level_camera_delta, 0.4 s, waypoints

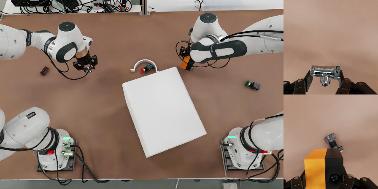R 275 920 562, 1 100 2, 92 0 -40, 64. L -343 932 516, -2 100 -5, 93 4 37, 55. Camera 1040, -2 94 35, 100 2 0

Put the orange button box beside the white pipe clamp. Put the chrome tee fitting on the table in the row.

R424504516498462500460 L476537553491536494460
